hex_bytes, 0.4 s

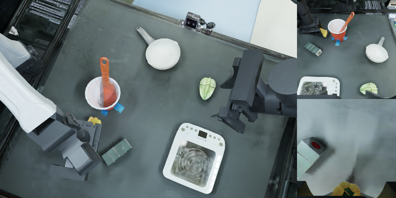R -171 718 76, 4 100 -4, -99 5 14, 43. L 169 527 114, -69 68 24, 34 1 94, 74. Camera 766, 0 97 23, 100 0 0

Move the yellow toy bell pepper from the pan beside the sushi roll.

7D17F48697E7802804FFF800800800800800800000
